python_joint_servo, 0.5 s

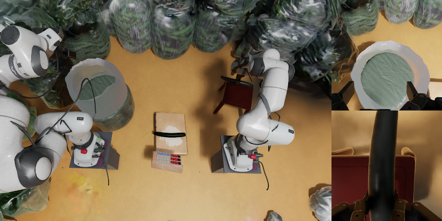R joints -13 67 0 -85 0 151 -88, 640 -625 327, -2 1 -100, 96 -27 -2, 39. L joints 5 -63 7 -161 1 126 7, 354 532 907, 50 -1 -87, 1 -100 2, 88. Camera -299 -1 1665, 43 0 -90, 3 -100 2
right.servo_j([-0.230, 1.171, 0.001, -1.488, -0.004, 2.637, -1.535])
right.gripper.move(0.039)
left.servo_j([0.082, -1.102, 0.117, -2.802, 0.018, 2.208, 0.127])
left.gripper.move(0.088)

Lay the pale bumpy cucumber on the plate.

right.servo_j([-0.225, 1.150, 0.000, -1.514, -0.004, 2.654, -1.530])
right.gripper.move(0.000)
